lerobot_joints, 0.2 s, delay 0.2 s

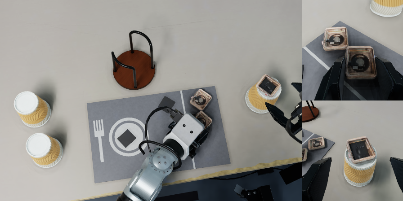R joints -9 -53 -27 -1 23 40 56, 320 -275 113, 77 45 -45, 50 -87 -1, 71. L joints -27 -4 -35 2 0 40 -9, 304 -106 18, 59 -67 -46, -75 -66 -1, 38. Camera 73 32 938, 31 -3 -95, -11 -99 0
{"right_j1.pos": -9.4, "right_j2.pos": -53.1, "right_j3.pos": -27.1, "right_j4.pos": -1.0, "right_j5.pos": 23.2, "right_j6.pos": 39.8, "right_j7.pos": 55.8, "right_grip.pos": 87, "left_j1.pos": -27.2, "left_j2.pos": -3.6, "left_j3.pos": -35.4, "left_j4.pos": 2.0, "left_j5.pos": -0.3, "left_j6.pos": 40.2, "left_j7.pos": -8.8, "left_grip.pos": 46}

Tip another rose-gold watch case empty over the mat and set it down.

{"right_j1.pos": -9.4, "right_j2.pos": -53.1, "right_j3.pos": -27.1, "right_j4.pos": -1.0, "right_j5.pos": 23.2, "right_j6.pos": 39.8, "right_j7.pos": 55.8, "right_grip.pos": 86, "left_j1.pos": -26.8, "left_j2.pos": -4.5, "left_j3.pos": -36.9, "left_j4.pos": 1.3, "left_j5.pos": -0.1, "left_j6.pos": 40.4, "left_j7.pos": -8.7, "left_grip.pos": 0}
